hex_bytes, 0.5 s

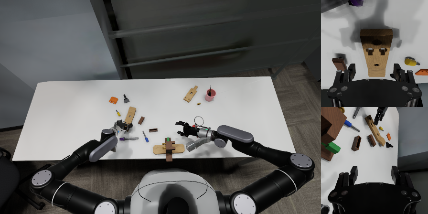R 85 1010 342, -84 42 35, -18 -82 55, 58. L -252 1106 412, 20 77 60, -95 0 31, 65. Camera 1159, -2 90 43, 100 2 0

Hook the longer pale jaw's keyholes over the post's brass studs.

7CF8377BF5FC80696B1A58008248367F97F57DF000
